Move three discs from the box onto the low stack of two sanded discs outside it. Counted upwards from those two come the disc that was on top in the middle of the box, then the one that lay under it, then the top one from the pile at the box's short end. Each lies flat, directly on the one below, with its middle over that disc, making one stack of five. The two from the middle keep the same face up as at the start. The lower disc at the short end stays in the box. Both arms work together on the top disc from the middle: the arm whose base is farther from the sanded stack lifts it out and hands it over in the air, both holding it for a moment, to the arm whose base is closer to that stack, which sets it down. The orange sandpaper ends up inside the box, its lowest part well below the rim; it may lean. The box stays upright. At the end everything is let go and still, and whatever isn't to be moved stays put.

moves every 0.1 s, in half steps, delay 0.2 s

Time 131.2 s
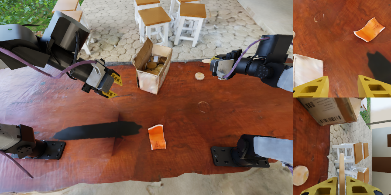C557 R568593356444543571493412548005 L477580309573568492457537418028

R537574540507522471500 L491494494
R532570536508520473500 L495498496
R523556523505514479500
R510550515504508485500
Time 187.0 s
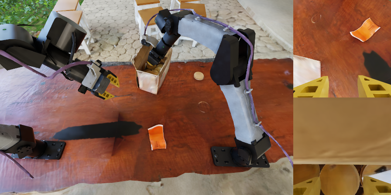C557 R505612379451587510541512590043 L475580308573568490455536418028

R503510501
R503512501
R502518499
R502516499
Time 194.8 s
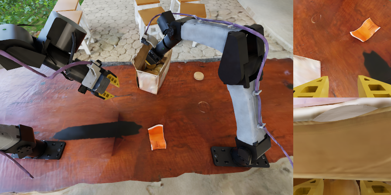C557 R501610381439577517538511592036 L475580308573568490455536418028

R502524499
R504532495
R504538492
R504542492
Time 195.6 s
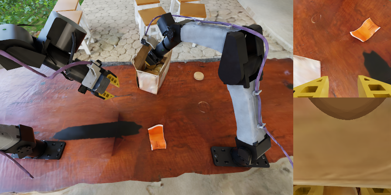C557 R500612382438576518538509592036 L475580308573568490455536418028

R504528492495500496500
R507530493495500496500
R507528493495500496500
R504526492495500496500
R504518495
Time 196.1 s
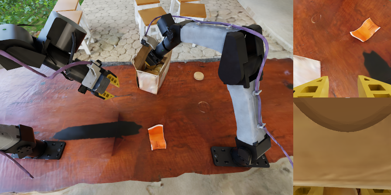C557 R500613381438576518538509592036 L475580308573568490455536418028

R504518495
R504518495
R504518495
R504516495
R505516497
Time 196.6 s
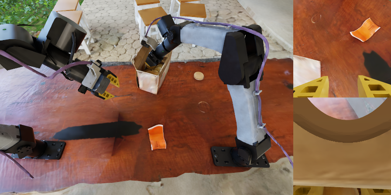C557 R500613381438576518538509592036 L475580308573568490455536418028

R504516495
R504516495
R502514492492500498495
R503514491487500499495
R501514487486500500495
R497510485486500500495
R497512482484500501495
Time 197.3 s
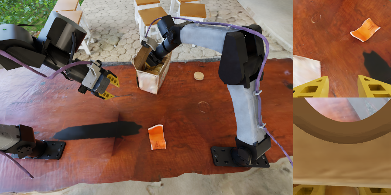C557 R500614381438577517538510592032 L475580308573568490455536418028

R497512482484500501495
R497512482484500501495
R499512484484500499500
R500512486484500499500
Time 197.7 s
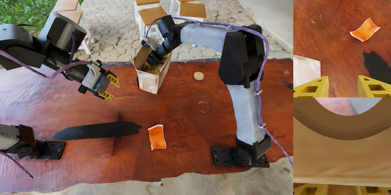C557 R500614381437576517538511592025 L475580308573568490455536418028

R501512487486502497500
R500512490489502498500
R499512496493502500500
R501512497
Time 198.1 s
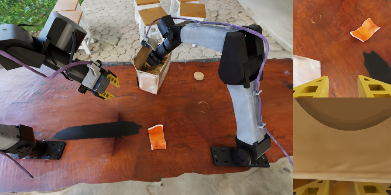C557 R500613379437577514538514592023 L475580308573568490455536418028

R500510500
R500510500
R502510499
R502510499
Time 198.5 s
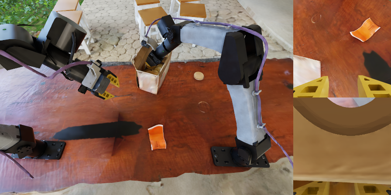C557 R500613379437576513538516591023 L475580308573568490455536418028

R502510499
R502510499
R503510498
R503510498
R502510496
R502510496
R502510496
R503510498
R508510497498500494500
R511510495496500491500
R513510494496500488500
R517508496496500483500
R520508494495500482500
R527508493495500479500
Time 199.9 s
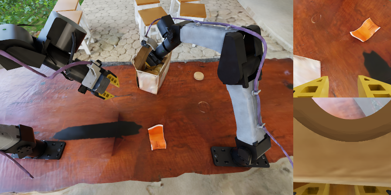C557 R500613379437577512538517591023 L475580308573568490455536418028

R529510492497500478500
R530510491496500476500
R528510491497500478500
R524508493497502482500
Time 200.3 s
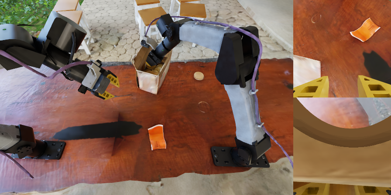C557 R500613379439579510538517591023 L475580308573568490455536418028

R523508494499502484500
R521508495500502486500
R521508495500502486500
R521508495500502486500
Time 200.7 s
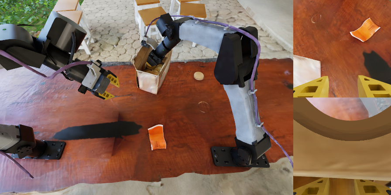C557 R501613379441580509538517591023 L475580308573568490455536418028

R518508495498502487500
R518508495498502487500
R517496496498502487500
R513486498499502488500
R510476500500502490509
R503466505504502492509
R505470511512510492519
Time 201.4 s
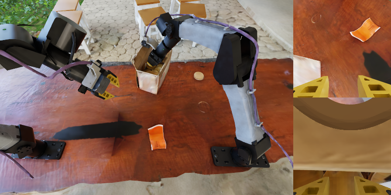C557 R503613378445583508539517590025 L475580308573568490455536418028

R504472519519516492514
R504474524523520491508
R508474529522520492500
R508472529519516496500
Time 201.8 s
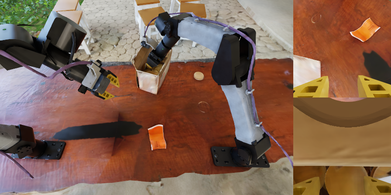C557 R503613377449586508542516589044 L475580308573568490455536418028

R508472526516512499500
R507474524514512500500
R506472523514510500500
R506472523514510500500
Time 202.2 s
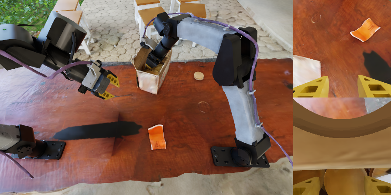C557 R503613377452587512545513589045 L475580308573568490455536418028

R506472523514510500500
R506472523514510500500
R506458523514510500500
R506442523514510500500
R507428524516510501500
R502412523515508504500
R491416526517506510500
R485426525516504513500
R485440520515502511500
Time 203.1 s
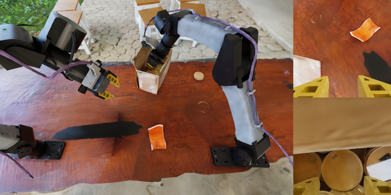C557 R506611377458590513548511587045 L475580308573568490455536418028

R483442521516502513500
R481440525517502515500
R481438528519502516500
R481440525519500516500
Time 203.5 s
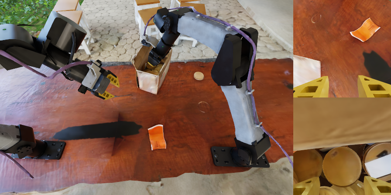C557 R507610377459590512549511586045 L475580308573568490455536418028

R483450521516500513500
R486460515512500511500
R488462511511500509500
R490466507508498509500
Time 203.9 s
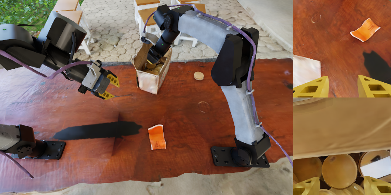C557 R506608379457589515550509586045 L475580308573568490455536418028

R494472502507498507500
R497474499506498505500
R499478498
R502494496
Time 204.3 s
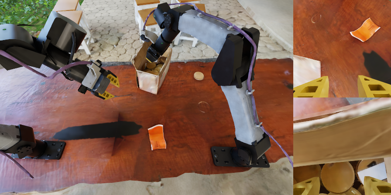C557 R504605380454587519549508587045 L475580308573568490455536418028

R502510496
R504520495495500496500
R504520495495500496500
R504520495495500496500
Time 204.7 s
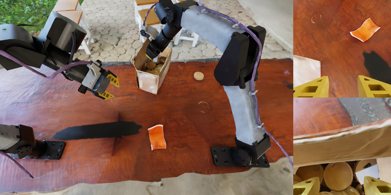C557 R504601381452585521549506587045 L475580308573568490455536418028

R502516496
R502512499
R502510499
R502510499
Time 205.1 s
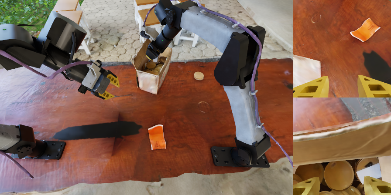C557 R504602380452586520549507587045 L475580308573568490455536418028

R502510499
R502510499
R502522499496496498500
R502532499493492497500
R503538498493488497500
R504538499493490497500
R506542501493490497500
R507542500493492497500
R507544500492490496500
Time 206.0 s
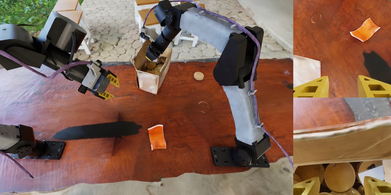C557 R503603380451585518545507589045 L475580308573568490455536418028

R507550500491490497500
R507552500491490497500
R508542502491492497500
R507530500493496497500
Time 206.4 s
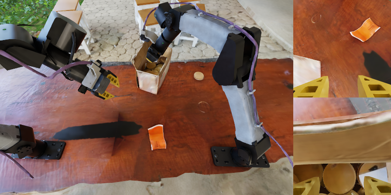C557 R504606380451586516542507590045 L475580308573568490455536418028

R507524500493498497500
R504518499
R504518499
R504518499
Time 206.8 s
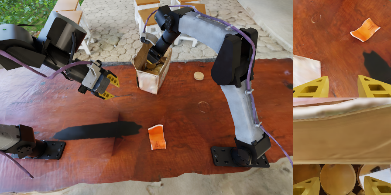C557 R504608380451586514540508591045 L475580308573568490455536418028

R506516501
R504512502
R503504501
hold
R498496501
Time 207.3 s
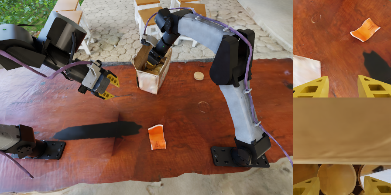C557 R505611380452587511540510591045 L475580308573568490455536418028

R498496501
R498496501
hold
hold
hold
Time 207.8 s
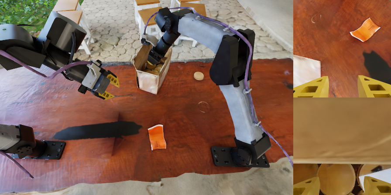C557 R505610380452587511540510591045 L475580308573568490455536418028

R499510498503508501500
R497518499504518499500
R497520499506520501500
R498508504507520500500
R498510501506516498500
R499514498505514497500
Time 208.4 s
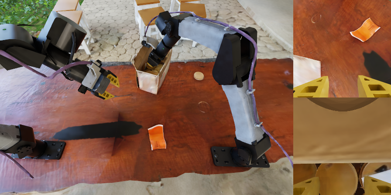C557 R505613379451586513543512589045 L475580308573568490455536418028

R498514497504510495500
R497514492503508493500
R496514488498500497495
R497514482492494498495
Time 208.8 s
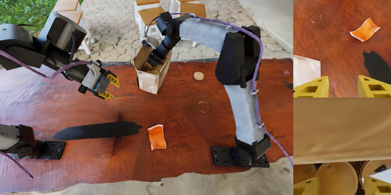C557 R504613380450585515546512588045 L475580308573568490455536418028

R495512479488488501495
R493510476485484503495
R492506478488486504495
R495508479488490501500
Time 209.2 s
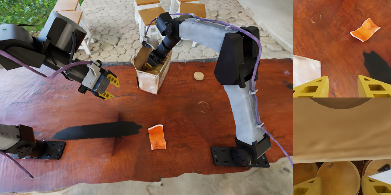C557 R504614379449585512544514589039 L475580308573568490455536418028

R500508483492494498500
R502508489494498499500
R500508490
R502508492
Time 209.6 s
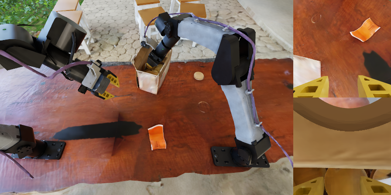C557 R503613377448585507540517590035 L475580308573568490455536418028

R502508492
R503508493
R503508493
R501508494
R501508494
R501508494
R501508494
R504494499501504497500
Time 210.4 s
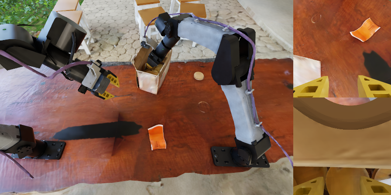C557 R503613377447585506539518590035 L475580308573568490455536418028

R506480505504506495500
R508468512505510494500
R508456519510514493500
R511456526512518492500
R508456533514522493500
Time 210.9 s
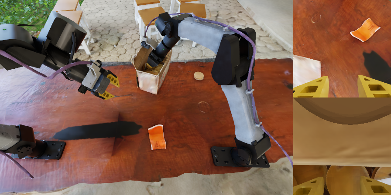C557 R503613376448585506540518590035 L475580308573568490455536418028

R507458534515522494500
R506458533515520497500
R500460529513516498500
R497458524514512500500
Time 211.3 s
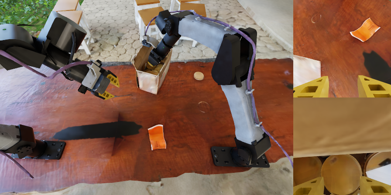C557 R506612378452587510547516587035 L475580308573568490455536418028

R494458523514508503500
R495460521514508503500
R492460520514506503500
R494462519514504503500
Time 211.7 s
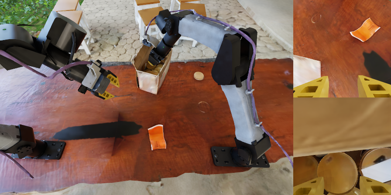C557 R506612379454588511550515585035 L475580308573568490455536418028

R493466515512502504500
R493478507507502503500
R493482505
R492482503505500504500
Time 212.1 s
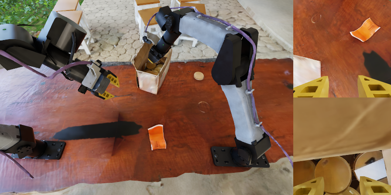C557 R506609381455588516553512584035 L475580308573568490455536418028

R494486502
R498490501
R498492501
R498492501
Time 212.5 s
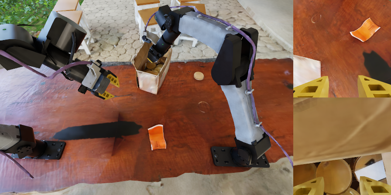C557 R506608381454587517553512584035 L475580308573568490455536418028

R500494500
R501496497
hold
R502504496
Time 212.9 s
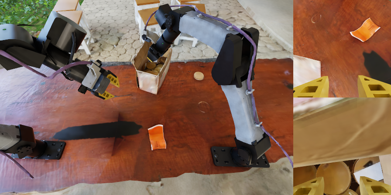C557 R505607382454587518553511584035 L475580308573568490455536418028

R501506497
R501506497
R502504499
R502504499
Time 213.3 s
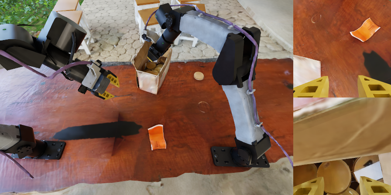C557 R505607381453587518553511584035 L475580308573568490455536418028

R502504499
R500504500
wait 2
R499514498500496500500
R499524498
R499534498500494500500
R497532499501492502500
R495518503505492504500
R495512506505494504500
R496510505505494504500
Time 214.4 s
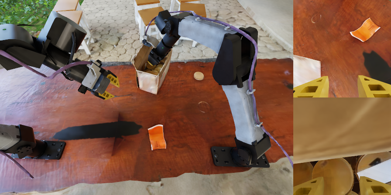C557 R506613380455588515552512585035 L475580308573568490455536418028

R497516507504496502500
R498516504
R498518501
R499518498
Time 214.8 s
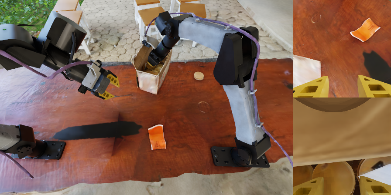C557 R505614380453587516551512585035 L475580308573568490455536418028

R499520498
R498520497
R497518495
R497518492
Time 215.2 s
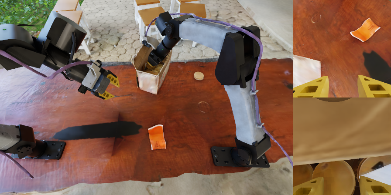C557 R505614380452586517550511586035 L475580308573568490455536418028

R496518491
R495516489
R495514489
R497508492
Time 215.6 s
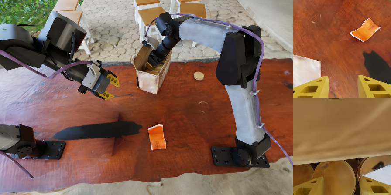C557 R505614380452586517550511586035 L475580308573568490455536418028

R498504494
R499500491
R499494491498496497500
R499490491498494497500
R499486491496494498500
R499484491496492498500
R499488491495492496500
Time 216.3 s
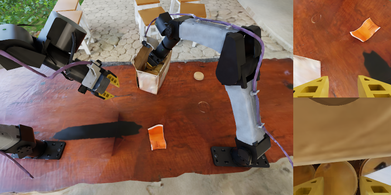C557 R505613380452586517550511586035 L475580308573568490455536418028

R499498488495492496500
R501510487494492495500
R503524486491494494500
R501522487491494494500
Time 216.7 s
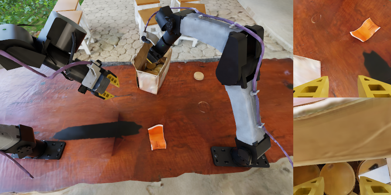C557 R504608380451585518548509587035 L475580308573568490455536418028

R500520490492496496500
R499520491492496496500
R500524493493496497500
R498526494493496497500
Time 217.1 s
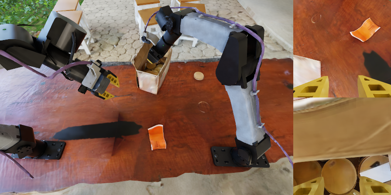C557 R505608379451586517548510587035 L475580308573568490455536418028

R499526496493498497500
R501522497
R499508498
R498496501
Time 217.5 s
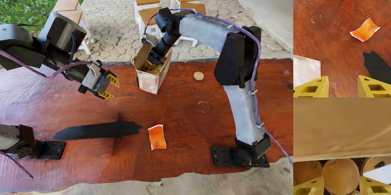C557 R505610378452587514546512588035 L475580308573568490455536418028

R498494501
R498494501
R498494501
R498494501
R499494503
R498494501
R498494501
R499494503
R499494503
R499494503
R499494503
R499494503
R499494503
R501496502
hold
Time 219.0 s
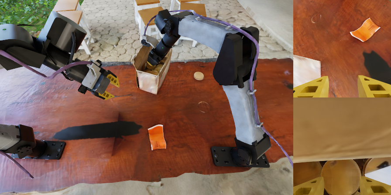C557 R504611378452587513546512588035 L475580308573568490455536418028

hold
R499486503499516498500
R502472506496532498500
R503468508495544496495
R506466508494552495495
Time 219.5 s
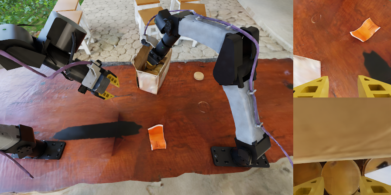C557 R504611378452587514548513586035 L475580308573568490455536418028

R512472506490558492500
R518474505489560491500
R521478505490562490500
R523490501488562489500
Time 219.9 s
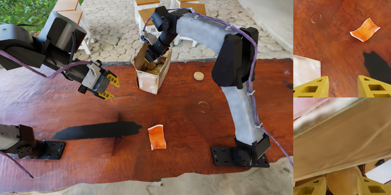C557 R502607379456588520566516574031 L475580308573568490455536418028

R523500498486562487500
R524502500486562487500
R526512502486564487500
R528528502485564489500
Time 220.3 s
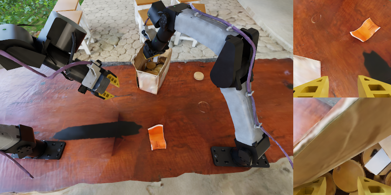C557 R502603380463589527582519553031 L475580308573568490455536418028

R530548498483564485500
R530554498481564486500
R527552501484564487500
R527546501485564486500
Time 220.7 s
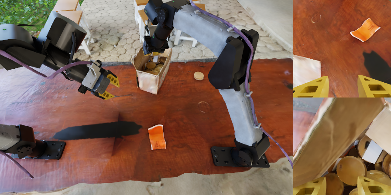C557 R503600380470590532594521528031 L475580308573568490455536418028

R529548500485564486500
R532552497485560486500
R534554493487548485500
R534554493489540484500
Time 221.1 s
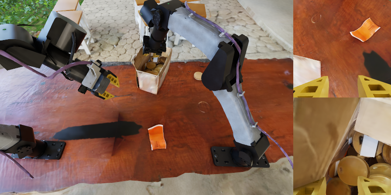C557 R503602380478592534597523501031 L475580308573568490455536418028

R531550496490536485500
R531554496489536484500
R530558494489534484500
R528552495490526482500
